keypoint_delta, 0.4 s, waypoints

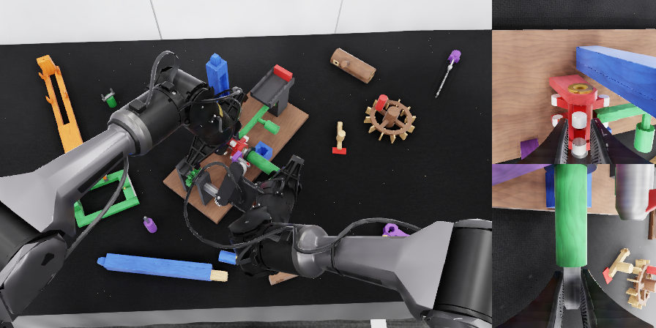R 53 647 310, 24 65 72, 42 -74 52, 11. L -45 623 377, 21 94 27, 58 -34 74, 16. Camera 704, -2 88 47, 100 2 0

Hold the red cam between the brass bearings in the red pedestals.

R494500505503493506494509495 L499500499510495513489507486
